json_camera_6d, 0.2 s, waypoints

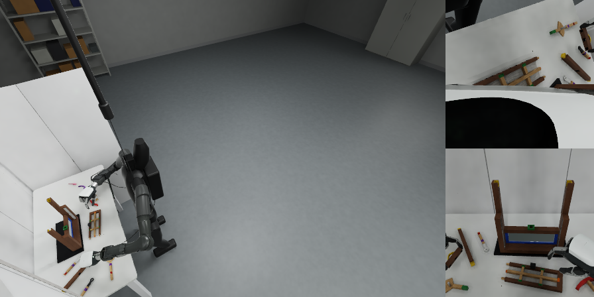R -1043 457 1720, 37 92 14, -7 17 -98, 43, tips -61 120 175, -55 187 167, -41 122 106, -58 127 97, -85 124 93. L -888 745 1503, -16 45 88, -97 7 -21, 82, tips -4 100 190, -5 204 180, 5 124 115, 24 130 113, 45 130 116. Camera 1692, 0 -70 -72
{"right": {"position": [-1.043, 0.457, 1.720], "rotation": [0.929, -0.350, -0.123, -0.065, 0.174, -0.983], "gripper": 0.043, "thumb": [-0.061, 0.120, 0.175], "index": [-0.055, 0.187, 0.167], "middle": [-0.041, 0.122, 0.106], "ring": [-0.058, 0.127, 0.097], "little": [-0.085, 0.124, 0.093]}, "left": {"position": [-0.888, 0.745, 1.503], "rotation": [0.155, 0.888, -0.433, -0.975, 0.067, -0.213], "gripper": 0.082, "thumb": [-0.004, 0.100, 0.190], "index": [-0.005, 0.204, 0.180], "middle": [0.005, 0.124, 0.115], "ring": [0.024, 0.130, 0.113], "little": [0.045, 0.130, 0.116]}}

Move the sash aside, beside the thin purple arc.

{"right": {"position": [-1.036, 0.465, 1.722], "rotation": [0.939, -0.338, -0.064, 0.021, 0.243, -0.970], "gripper": 0.043, "thumb": [-0.061, 0.121, 0.175], "index": [-0.055, 0.186, 0.167], "middle": [-0.041, 0.122, 0.106], "ring": [-0.058, 0.127, 0.097], "little": [-0.085, 0.124, 0.093]}, "left": {"position": [-0.901, 0.730, 1.539], "rotation": [0.160, 0.886, -0.434, -0.977, 0.079, -0.197], "gripper": 0.059, "thumb": [-0.004, 0.100, 0.190], "index": [-0.005, 0.204, 0.180], "middle": [0.005, 0.124, 0.115], "ring": [0.024, 0.130, 0.113], "little": [0.045, 0.130, 0.116]}}
